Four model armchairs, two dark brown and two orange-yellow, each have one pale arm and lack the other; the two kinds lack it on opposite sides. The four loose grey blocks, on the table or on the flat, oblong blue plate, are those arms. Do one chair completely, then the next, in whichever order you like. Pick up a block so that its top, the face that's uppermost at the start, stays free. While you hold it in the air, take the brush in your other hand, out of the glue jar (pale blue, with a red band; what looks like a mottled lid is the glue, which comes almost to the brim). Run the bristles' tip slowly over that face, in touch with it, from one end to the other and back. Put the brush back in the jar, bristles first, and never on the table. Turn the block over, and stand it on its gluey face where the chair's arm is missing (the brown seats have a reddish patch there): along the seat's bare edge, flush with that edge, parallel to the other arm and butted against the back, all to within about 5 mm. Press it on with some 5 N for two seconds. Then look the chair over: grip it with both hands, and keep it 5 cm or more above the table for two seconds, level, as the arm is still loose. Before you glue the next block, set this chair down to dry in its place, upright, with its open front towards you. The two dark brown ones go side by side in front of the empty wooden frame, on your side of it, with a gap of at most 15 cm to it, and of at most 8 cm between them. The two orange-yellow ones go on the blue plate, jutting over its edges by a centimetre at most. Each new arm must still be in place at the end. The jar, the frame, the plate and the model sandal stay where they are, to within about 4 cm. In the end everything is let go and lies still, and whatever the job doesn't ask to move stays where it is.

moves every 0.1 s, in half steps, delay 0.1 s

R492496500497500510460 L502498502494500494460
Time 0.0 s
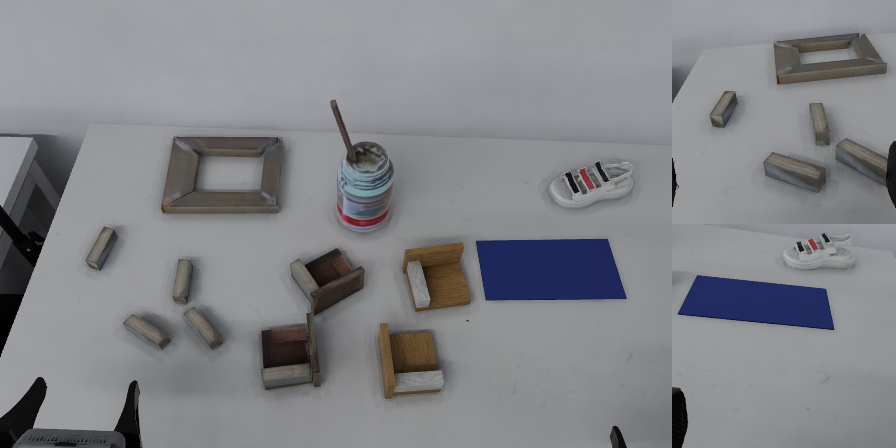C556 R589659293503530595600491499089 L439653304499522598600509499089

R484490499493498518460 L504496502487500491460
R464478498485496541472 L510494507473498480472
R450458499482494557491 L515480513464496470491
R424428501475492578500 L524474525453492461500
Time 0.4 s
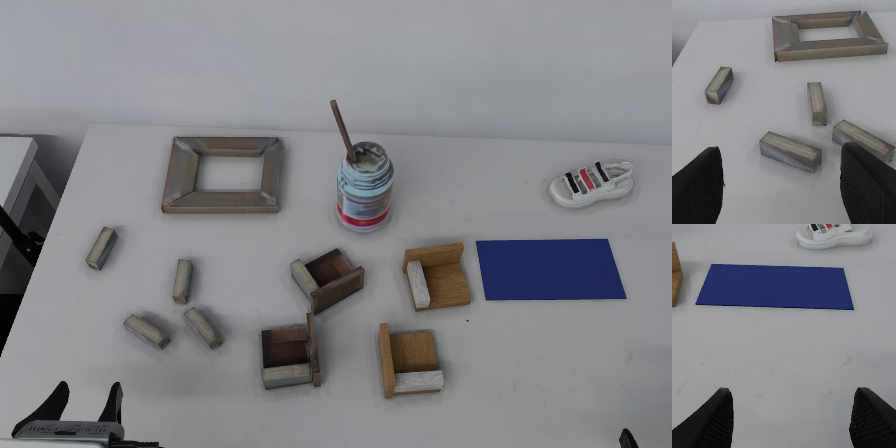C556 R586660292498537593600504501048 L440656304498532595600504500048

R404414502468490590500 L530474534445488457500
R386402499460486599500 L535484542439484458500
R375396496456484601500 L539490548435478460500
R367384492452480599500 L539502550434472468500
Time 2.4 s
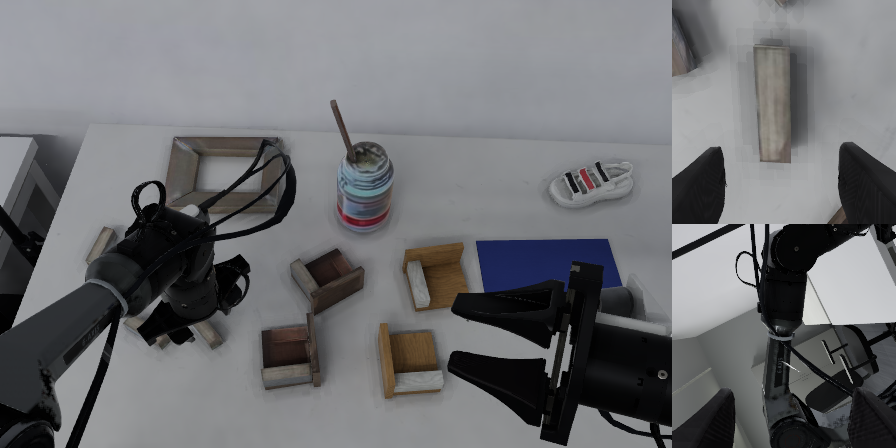C556 R527599295408521533503588452047 L464676332493599508574499567047

R488454463503484514500 L496476472492498502500
R488454463503484514500 L496476472492498502500
R488454461503482514500 L496478472492498502500
R488456461503482514500 L495478476492498502500
R488456461503482514500 L495478478494500502500
R488454461505484514500 L495478478494500502500
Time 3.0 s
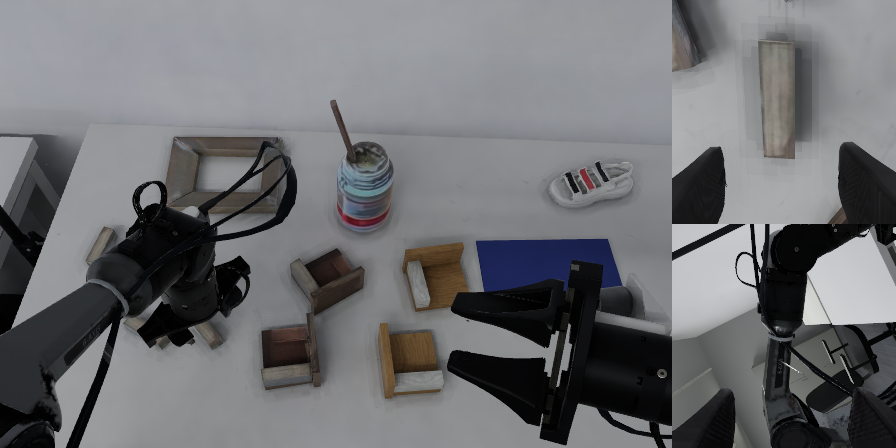C556 R527599295408521533503588452047 L464676331493600507574501567047

R488454463505484514500 L495478478494500502500
R488456461505484514500 L495478478494500502500
R488456461505482514500 L495478478494500502500
R488456461505482514500 L495478478494500502500
R488456461505482514500 L495478478494500502500
R488456461505484514500 L497482482
R488456461505484514500 L497488486
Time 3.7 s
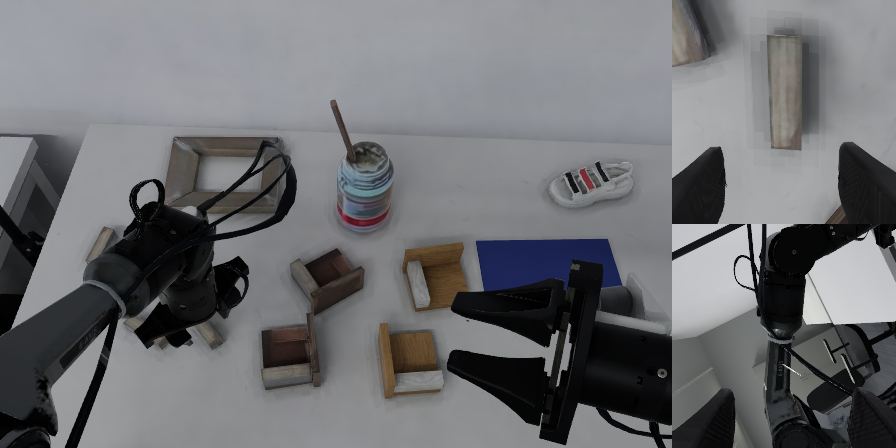C556 R527599295408521533502588452047 L463673329492600505574502567047

R488456461505484512500 L498496492
R490456461505484512500 L498498494
R490456461503484514500 L500498494
R490456461505484514500 L500498494
R490456461505484514500 L498498494
R490456461505484512500 L498498496
R490456461505484512500 L498498496
R490456461505484514500 L500510496
R490456461505484514500 L502522496
R490456461505484512500 L504540498
R490456461505484512500 L504558496496498498500
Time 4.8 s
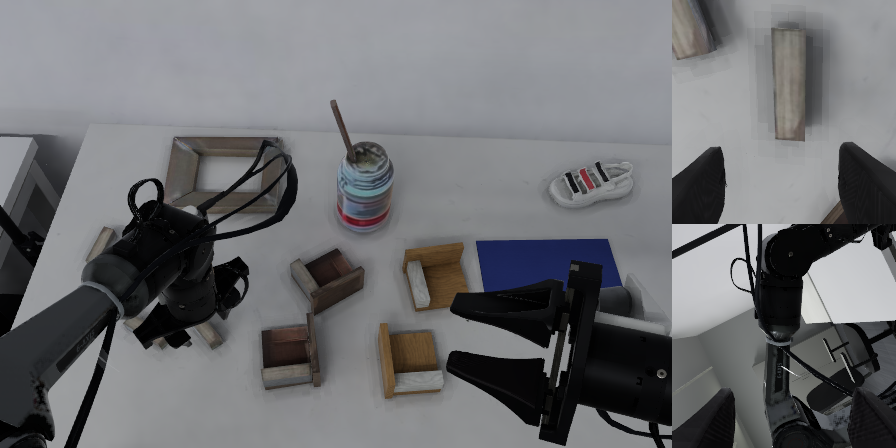C556 R526599295408521533503588452047 L464674329493600506574502567047

R490456461505484514500 L502568496
R490456461505484514500 L500568496
R490456461505484512500 L496560496
R490456461505484512500 L494554496
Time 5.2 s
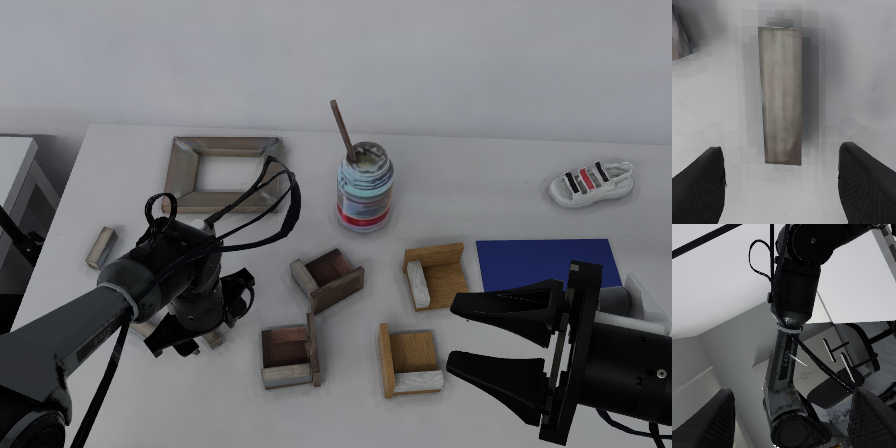C556 R526599295408521533503588452047 L464683330493600505575502567047

R490456461505484514500 L492544495
R490456461505484514500 L492536495
R490456461505484512500 L492526493
R490456461505484512500 L491518491
